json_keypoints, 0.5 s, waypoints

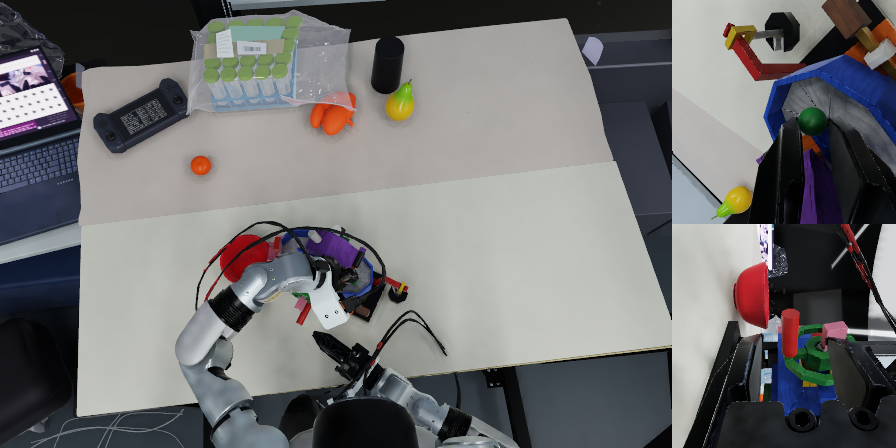R 204 68 79, 59 81 0, -1 0 100, 36. L 299 10 129, 14 -56 -82, -23 79 -57, 14. Camera 64 33 1021, 36 0 -93, -1 -100 -1
{"right": {"points": [132.7, -28.3, 79.2, 203.9, 68.4, 50.9, 203.5, 68.6, 107.4]}, "left": {"points": [282.4, 77.1, 227.7, 294.9, 24.0, 119.4, 302.6, -3.1, 139.1]}}

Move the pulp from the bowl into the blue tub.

{"right": {"points": [132.8, -28.3, 79.1, 203.9, 68.4, 51.1, 203.6, 68.5, 107.2]}, "left": {"points": [283.9, 71.6, 220.4, 297.5, 12.2, 116.5, 302.2, -3.5, 128.0]}}
